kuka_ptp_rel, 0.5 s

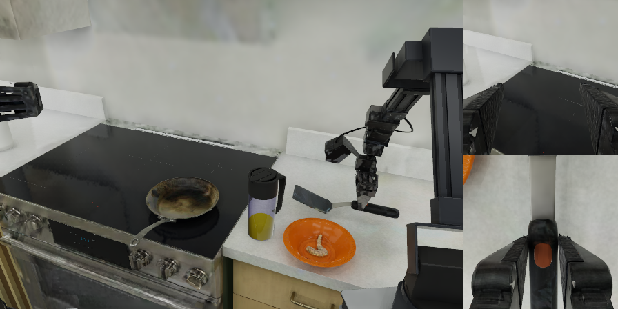R joints -14 42 0 7 48 -90, 448 -398 63, 0 8 -100, 94 -34 -3, 25. L joints 2 -54 67 2 -14 -1, 303 314 443, 100 6 -3, 6 -100 0, 66. Camera -289 3 627, 88 -8 -48, -9 -100 0

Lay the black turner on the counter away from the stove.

R: PTP_REL {A1 -0.31, A2 0.04, A3 -0.05, A4 0.00, A5 0.01, A6 0.06}
R: GRIP(0.5)
